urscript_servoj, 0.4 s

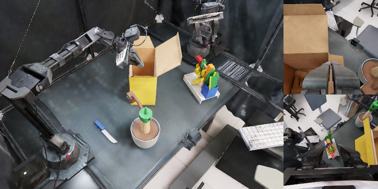R joints 5 -45 35 37 72 -48, -140 -265 301, -60 38 -70, 62 78 -11, 45. L joints 16 -5 11 -46 64 75, -32 40 287, -55 -51 -66, -68 73 0, 0. Camera -510 512 918, 45 -44 -78, -71 -71 0
servoj([0.0913, -0.7869, 0.6155, 0.6403, 1.2587, -0.8306]) # right
rq_move(70) # right
servoj([0.2799, -0.0936, 0.2001, -0.8068, 1.1218, 1.3082]) # left
rq_move(255) # left

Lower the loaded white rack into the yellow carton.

servoj([0.1680, -0.7517, 0.7964, 0.7403, 1.1023, -1.0910]) # right
